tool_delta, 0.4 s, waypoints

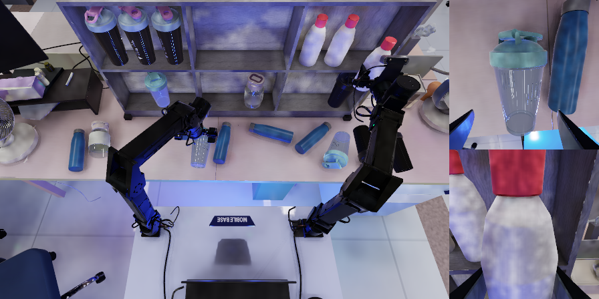R 504 587 628, 5 8 100, 100 2 -5, 63. L -111 820 485, 3 97 23, 99 -1 -12, 86. Camera 952, 0 88 47, 100 1 0

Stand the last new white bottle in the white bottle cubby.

R527505499498510498459 L491501506501496500501
